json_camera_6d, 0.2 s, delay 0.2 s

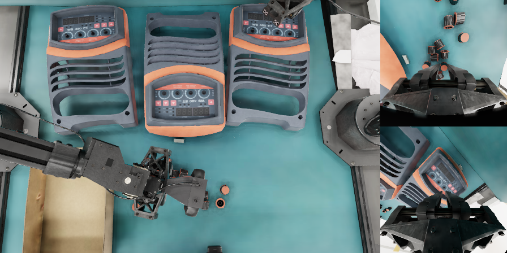R 217 -262 600, -5 15 99, 73 -67 13, 8. L -73 139 643, 10 22 97, -20 96 -20, 20. Camera 675, 1 -20 -98
{"right": {"position": [0.217, -0.262, 0.600], "rotation": [-0.685, -0.724, 0.075, 0.727, -0.674, 0.135], "gripper": 0.008}, "left": {"position": [-0.073, 0.139, 0.643], "rotation": [0.974, 0.173, -0.144, -0.200, 0.960, -0.197], "gripper": 0.020}}

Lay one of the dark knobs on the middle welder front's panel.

{"right": {"position": [0.212, -0.193, 0.586], "rotation": [-0.820, -0.572, 0.022, 0.567, -0.806, 0.171], "gripper": 0.009}, "left": {"position": [-0.074, 0.132, 0.609], "rotation": [0.975, 0.175, -0.139, -0.200, 0.960, -0.197], "gripper": 0.006}}
